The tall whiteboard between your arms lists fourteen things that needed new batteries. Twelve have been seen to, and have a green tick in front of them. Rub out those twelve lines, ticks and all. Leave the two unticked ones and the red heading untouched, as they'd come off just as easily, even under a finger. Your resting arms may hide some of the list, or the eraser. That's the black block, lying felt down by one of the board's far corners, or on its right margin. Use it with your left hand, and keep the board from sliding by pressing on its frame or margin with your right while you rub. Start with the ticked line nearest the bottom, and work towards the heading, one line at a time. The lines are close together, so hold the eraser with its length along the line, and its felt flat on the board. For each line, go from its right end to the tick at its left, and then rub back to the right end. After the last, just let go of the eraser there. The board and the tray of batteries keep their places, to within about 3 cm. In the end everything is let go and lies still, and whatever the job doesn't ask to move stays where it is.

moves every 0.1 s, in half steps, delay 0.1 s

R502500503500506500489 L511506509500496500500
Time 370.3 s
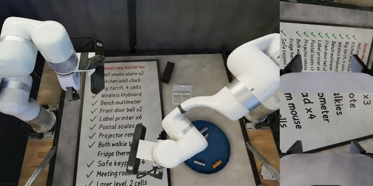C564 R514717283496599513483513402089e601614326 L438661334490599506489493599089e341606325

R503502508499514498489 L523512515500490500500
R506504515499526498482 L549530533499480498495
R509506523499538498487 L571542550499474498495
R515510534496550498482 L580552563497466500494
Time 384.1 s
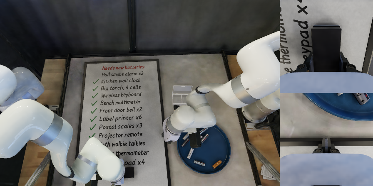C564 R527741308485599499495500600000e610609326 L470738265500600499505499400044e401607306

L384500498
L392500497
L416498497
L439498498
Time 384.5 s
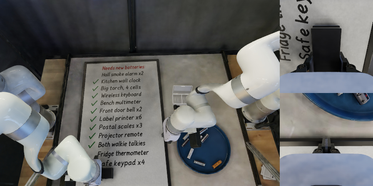C564 R527741308485599499495500600000e610609326 L448738264500600500505500400043e391602312

L484498499
L516498501
L550498501
L571498503
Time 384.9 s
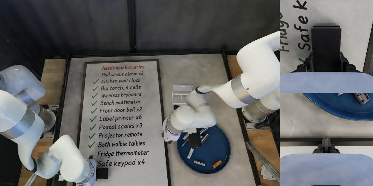C564 R527741308485599499495500600000e610609326 L445738264499600500503500400043e390602313

L594498503
L608498503
L618498503
L624496504
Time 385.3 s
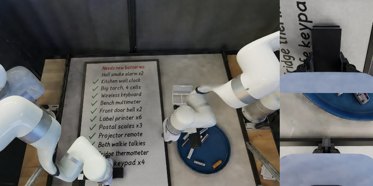C564 R527741308485599499495500600000e610609326 L464739265499600500503500400043e399606308

L621496503
L617498504
L601498503
L588498502
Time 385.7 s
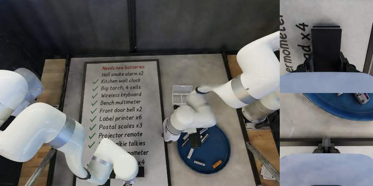C564 R527741308485599499495500600000e610609326 L487739266499600500503500400043e410613303

L560498501
L540498501
L519498499
L509500499
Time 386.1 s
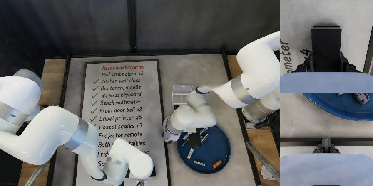C564 R527741308485599499495500600000e610609326 L498739266499600500504500400043e416617301

hold
hold
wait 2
L491494519
L481488539
